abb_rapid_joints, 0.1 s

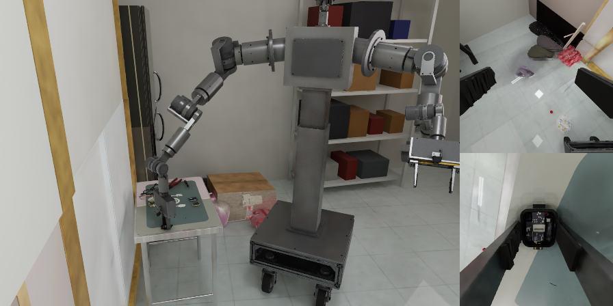R joints 151 -63 -120 14 42 52 12, 637 -551 17, 0 0 -100, -53 -85 0, 39. L joints 69 75 -85 -114 5 93 -16, 621 521 436, 72 0 -69, -1 -100 -1, 96. Torso joints 185. Base. Camera 1844 348 930, -85 -39 -34, -42 91 0
T_ROB_R: MoveAbsJ [150.6,-62.8,-120.2,13.7,42.2,52.2,11.9], vmax, fine, tool0;
T_ROB_R: g_MoveTo 39.1;
T_ROB_L: MoveAbsJ [69.0,74.7,-85.4,-114.2,4.8,92.8,-16.0], vmax, fine, tool0;
T_ROB_L: g_MoveTo 95.9;
Set_torso [184.8];
Set_base [0.0,0.0,0.0];

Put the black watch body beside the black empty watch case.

T_ROB_R: MoveAbsJ [150.6,-62.8,-120.1,13.6,42.0,52.3,11.8], vmax, fine, tool0;
T_ROB_R: g_MoveTo 32.8;
T_ROB_L: MoveAbsJ [68.9,74.7,-85.3,-114.3,4.8,92.9,-16.0], vmax, fine, tool0;
